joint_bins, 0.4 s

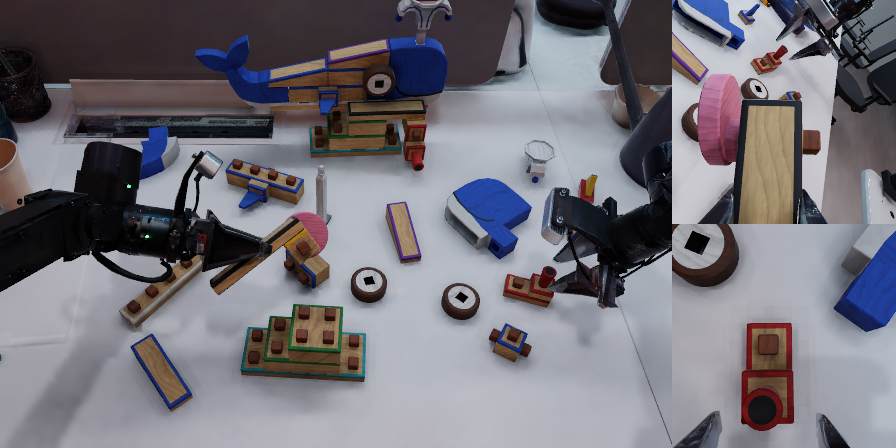R joints -12 128 107 -63 -30 -82, 466 -307 65, 16 48 -86, 95 -30 1, 46. L joints -6 115 83 -21 70 10, 430 92 159, 9 -96 -27, -70 -26 67, 31. Camera 6 2 707, 64 0 -77, 1 -100 1

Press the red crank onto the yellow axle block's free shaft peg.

128 128 128 128 128 128 132 129 128 128 126 128 130 52
